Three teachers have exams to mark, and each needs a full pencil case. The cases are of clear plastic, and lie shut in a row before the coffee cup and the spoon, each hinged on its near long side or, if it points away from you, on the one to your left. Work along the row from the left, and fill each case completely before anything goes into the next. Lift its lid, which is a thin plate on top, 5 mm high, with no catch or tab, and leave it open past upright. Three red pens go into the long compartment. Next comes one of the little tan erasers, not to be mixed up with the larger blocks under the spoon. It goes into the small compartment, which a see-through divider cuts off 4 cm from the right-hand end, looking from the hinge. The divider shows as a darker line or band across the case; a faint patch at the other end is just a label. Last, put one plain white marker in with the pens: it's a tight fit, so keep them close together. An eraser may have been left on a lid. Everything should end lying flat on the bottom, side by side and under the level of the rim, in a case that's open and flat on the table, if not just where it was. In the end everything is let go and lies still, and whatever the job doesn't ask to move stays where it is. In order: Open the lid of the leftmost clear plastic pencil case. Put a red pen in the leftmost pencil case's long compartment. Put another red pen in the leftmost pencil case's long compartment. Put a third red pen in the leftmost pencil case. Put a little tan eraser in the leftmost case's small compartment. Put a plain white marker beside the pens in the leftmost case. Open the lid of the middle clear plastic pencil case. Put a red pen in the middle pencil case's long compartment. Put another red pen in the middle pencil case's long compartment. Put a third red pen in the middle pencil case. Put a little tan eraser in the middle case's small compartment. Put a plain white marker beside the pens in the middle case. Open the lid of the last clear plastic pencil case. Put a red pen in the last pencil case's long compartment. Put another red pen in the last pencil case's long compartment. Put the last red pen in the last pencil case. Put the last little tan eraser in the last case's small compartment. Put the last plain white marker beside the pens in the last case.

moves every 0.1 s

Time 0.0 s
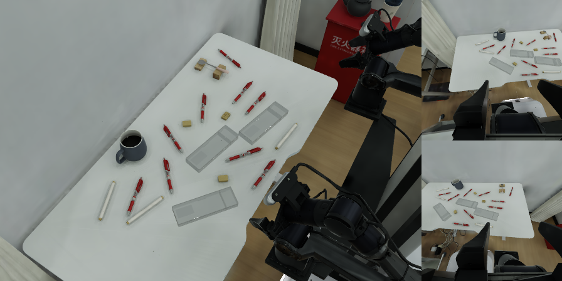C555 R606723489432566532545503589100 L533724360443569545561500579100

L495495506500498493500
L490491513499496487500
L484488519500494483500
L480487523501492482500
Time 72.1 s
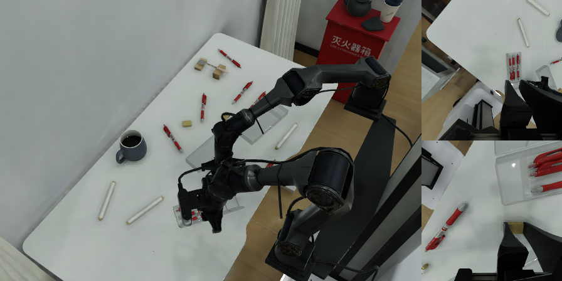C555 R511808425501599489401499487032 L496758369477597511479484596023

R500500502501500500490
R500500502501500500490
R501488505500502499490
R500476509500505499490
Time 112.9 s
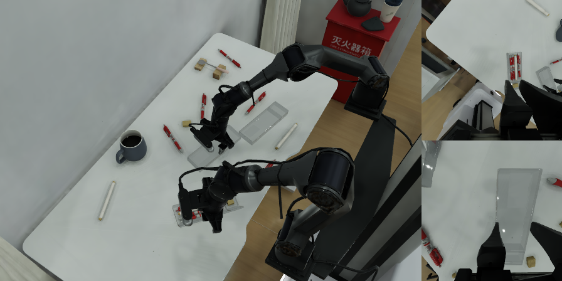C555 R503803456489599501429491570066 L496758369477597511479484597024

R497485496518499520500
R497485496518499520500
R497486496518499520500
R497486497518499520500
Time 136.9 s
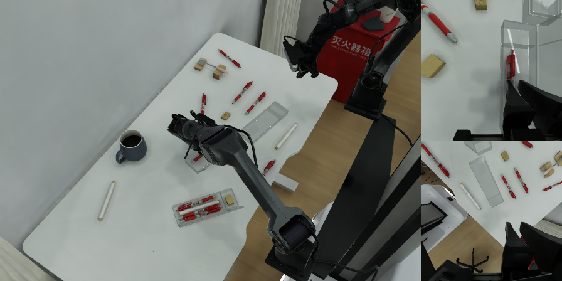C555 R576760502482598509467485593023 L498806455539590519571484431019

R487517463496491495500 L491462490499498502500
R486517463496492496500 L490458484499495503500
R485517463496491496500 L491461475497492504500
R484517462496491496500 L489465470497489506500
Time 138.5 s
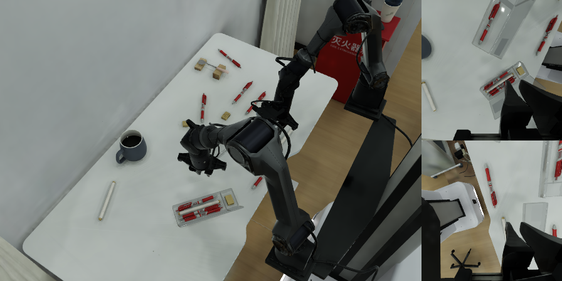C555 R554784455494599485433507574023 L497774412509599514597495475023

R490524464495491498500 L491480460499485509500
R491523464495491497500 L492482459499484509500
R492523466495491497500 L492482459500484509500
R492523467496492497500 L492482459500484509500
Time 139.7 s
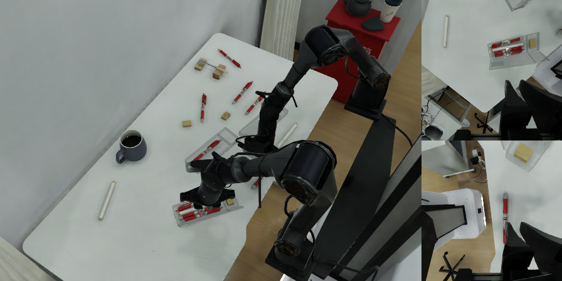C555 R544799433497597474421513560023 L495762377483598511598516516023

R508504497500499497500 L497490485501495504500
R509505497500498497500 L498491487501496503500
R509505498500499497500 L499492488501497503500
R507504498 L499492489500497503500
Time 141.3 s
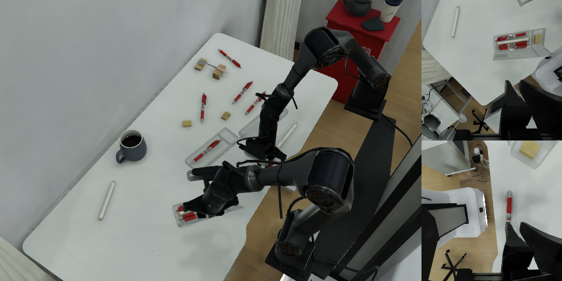C555 R546800432500597474421515559023 L496758370477597510595520524023

hold
hold
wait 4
R500514497
R500527494
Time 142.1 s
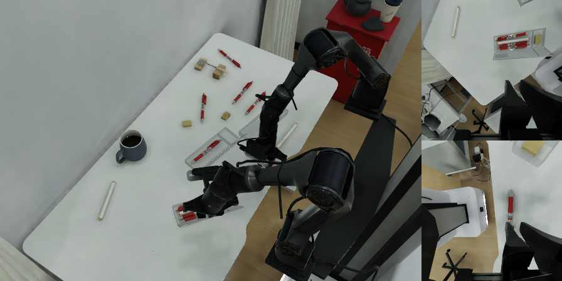C555 R547803432502597474421517559023 L496758370476597510595521524023

R498526493
R493516494500500503500
R489506495500500504500
R489503497500500504500
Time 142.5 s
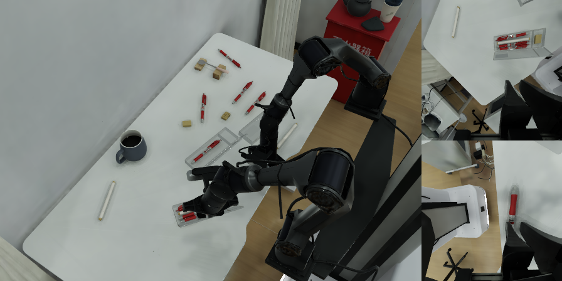C555 R549809430503597474421518558023 L496758370476597510595521524023

R491502498500500504500
R491502498500501503500
R492502499500501503500
R493502499
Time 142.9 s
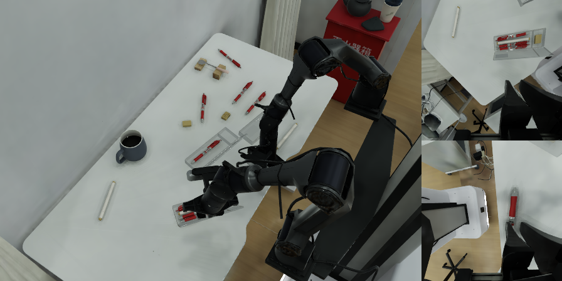C555 R548809430502596474421518558023 L496758370476597510595521524023

R493502500500500503477
R493502500501500503477
R494501500501500502490
R495501500501500502491
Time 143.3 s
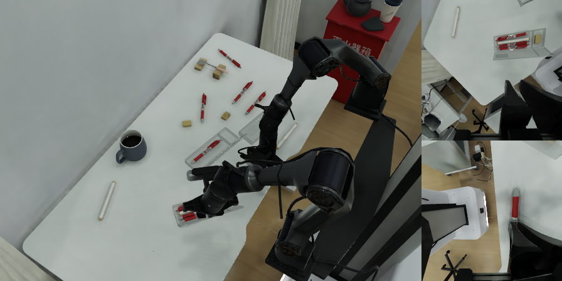C555 R547809429501596474421517559010 L496758370476597510595521524023

R496501500501500501491
R497487505
R497473510
R493461510
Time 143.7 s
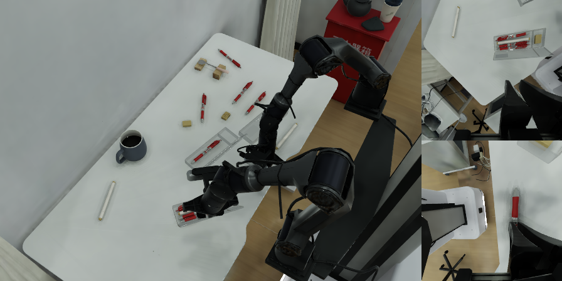C555 R546805430499597475420514558010 L496758370476597510595521524023

R491454509499501500491
R489457509
R486460510498502498491
R479466512498502498491
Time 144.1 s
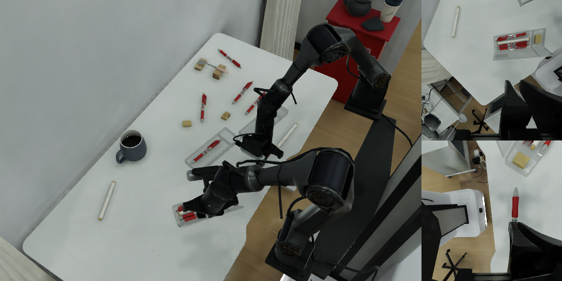C555 R542794432500597474421516559010 L496758370476597510595521524023

R474470514498502498491
R469474515499503498491
R467475516499503497491
R466479518499503497491
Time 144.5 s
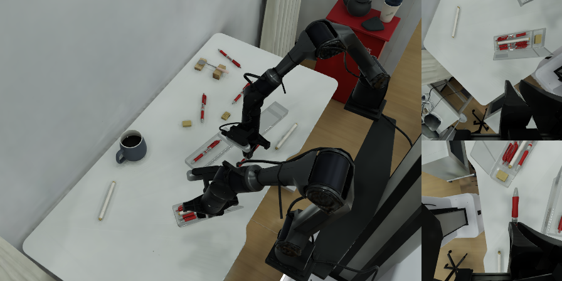C555 R530786436499596472423517561010 L496758370476597510595521524023

R468482519499503496491
R468484519498503497491
R468485519498503497491
R467486519498503498491
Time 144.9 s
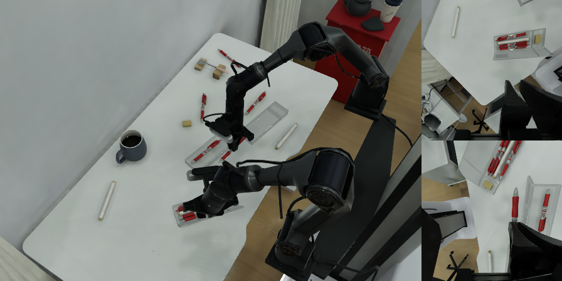C555 R519783440500595470424520562010 L496758370476597510595521524023

R467488520498503498491
R467489520498503499491
R467489520498504499491
R471493518499503499491
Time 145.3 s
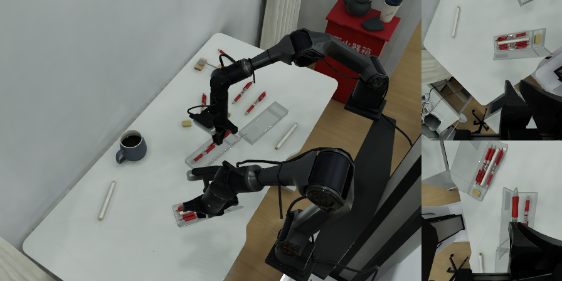C555 R505781445498594467427521565010 L496758370476597510595521524023

R476497516499503498491
R485505512500502497491
R492512510500501497491
R497518507500500497491
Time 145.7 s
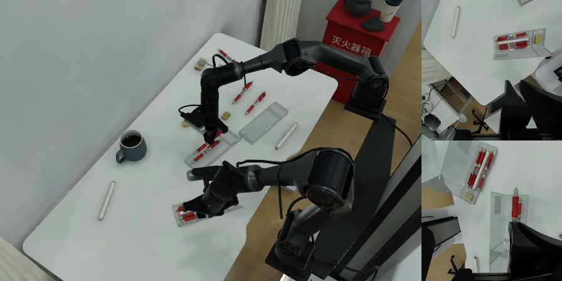C555 R499785448499594467428523566010 L496758370476597510595521524023

R498521505
R499512505
R500510505501500498491
R499508504
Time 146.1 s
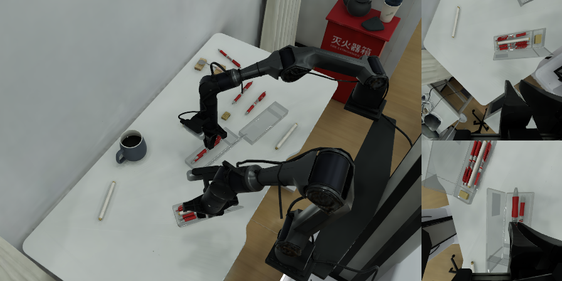C555 R499792448501594467429524566010 L496758370476597510595521524023

R499508504500500498491
R501504504
R501503504
R500502504
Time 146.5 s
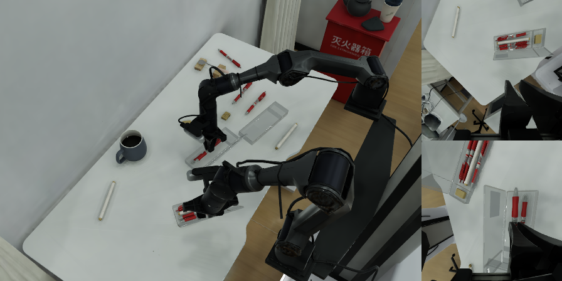C555 R500796448503594467429525566010 L496758370476597510595521524023

R499502504
R499502504501500499491
R499502504
R499502504
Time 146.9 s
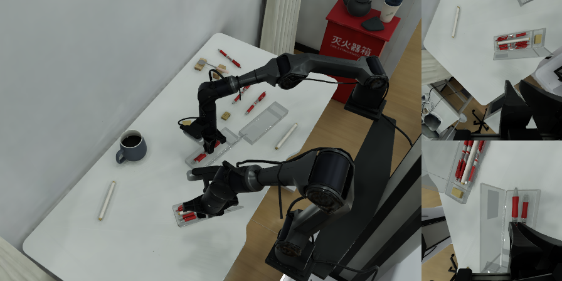C555 R499799448503595468428525565010 L496758370476597510595521524023

R500500504
R501497504
R500494504
R500493504
R500493504
R500493504
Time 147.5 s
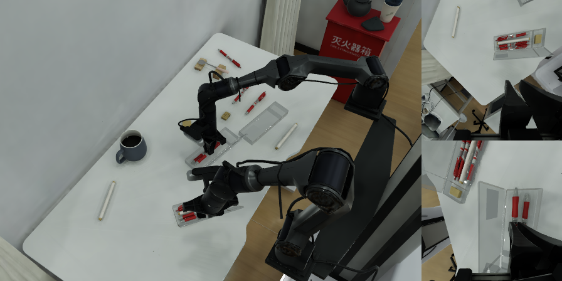C555 R500801448504595468429525565010 L496758370476597510595521524023

R500494503
R499494502
R498494502
R498495502
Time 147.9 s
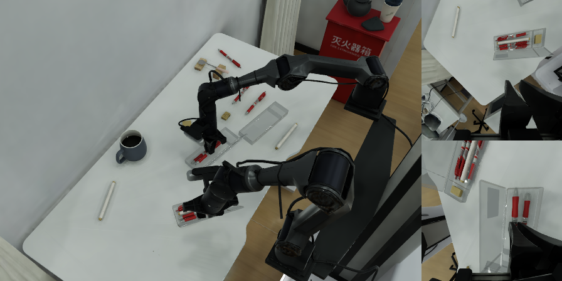C555 R500800448505595468429526565010 L496758370476597510595521524023

R498497502
hold
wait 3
R499503504499503500491
R497505509499505500491
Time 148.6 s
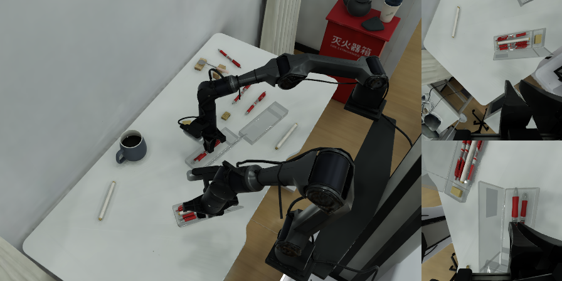C555 R499799449504595468429525566010 L496758370476597510595521524023

R498510507499504500491
R500513503
R500519498
R501525496500500499491
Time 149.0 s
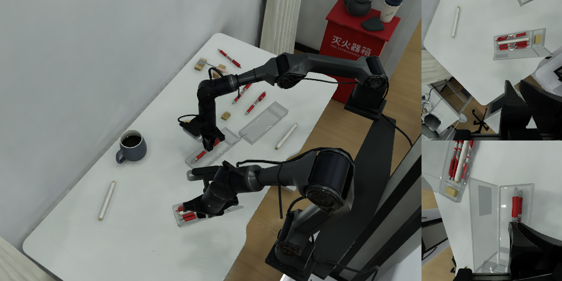C555 R499802452503595468431525568010 L496758370476597510595521524023

R501524496
R501518496
R502511497
R502508497
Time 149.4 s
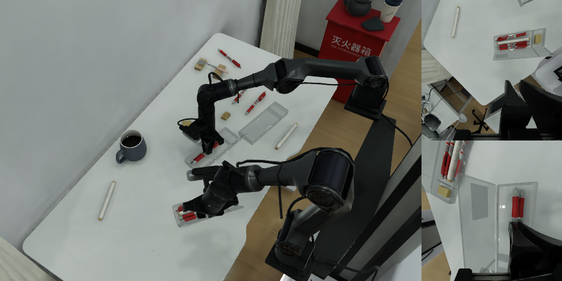C555 R498805452502595468431524568010 L496758370476597510595521524023

R500508501
R498507504
R500507504
R503507503
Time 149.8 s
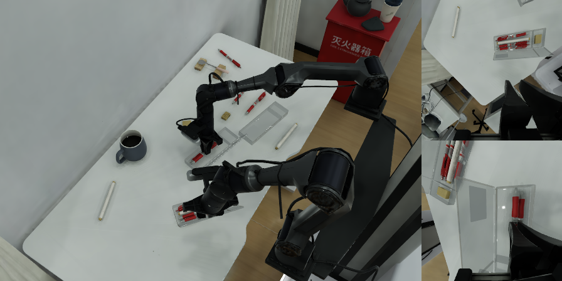C555 R496805452501594467431524568010 L496758370476597510595521524023

R503507502
R503507501
R507507496
R509507492
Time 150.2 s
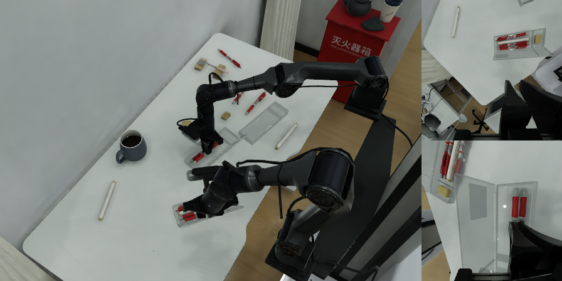C555 R498807452504595468432526568010 L496758370476597510595521524023

R510505490
R504500488
R503497486499499503491
R503497485498499503491
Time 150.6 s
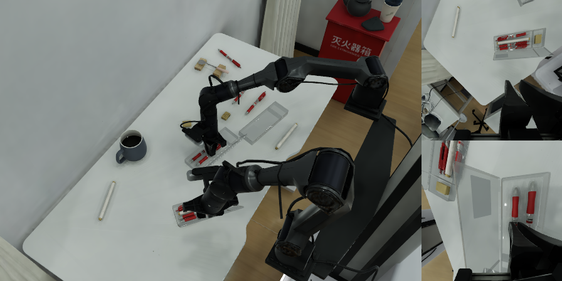C555 R501808451505595469433526569010 L496758370476597510595521524023

R503497485498499503491
R503498485
R502498488
R501497490
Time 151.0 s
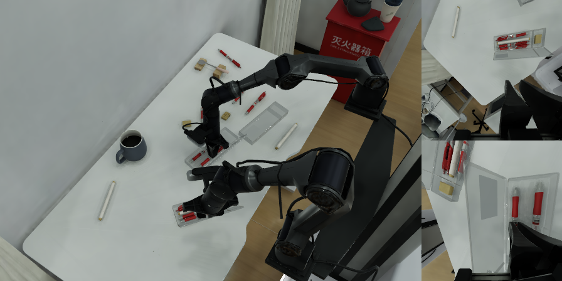C555 R502808449504595468432526569010 L496758370476597510595521524023

R499497492
R499497492
R499497492
R499497492
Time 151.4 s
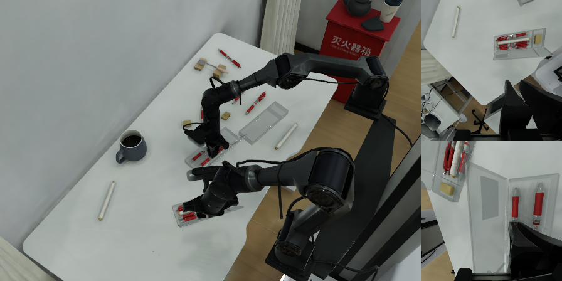C555 R502807448503595468432525569010 L496758370476597510595521524023

R499498493
R499499496
R500500498
hold
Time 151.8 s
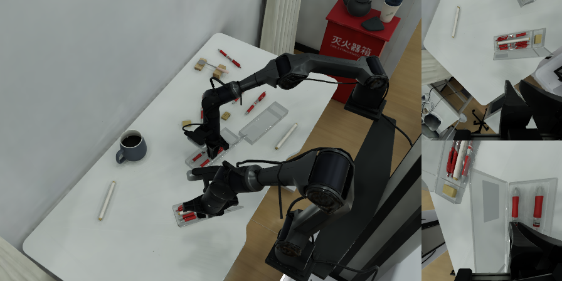C555 R502807447503594467431525568010 L496758370476597510595521524023

hold
hold
R500500500500500499514
R500500500500500499509
R500500500500500500505
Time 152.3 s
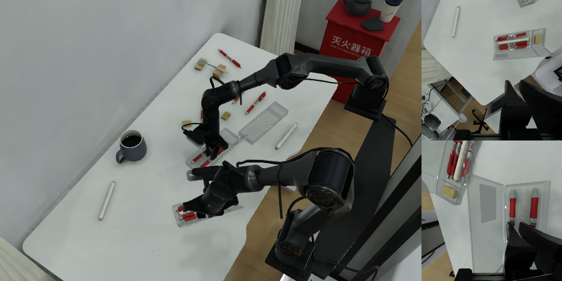C555 R501806447501594467431525568019 L496758370476597510595521524023

R502502500
R502503500
R502502500
R502498503
R503494505501500498500
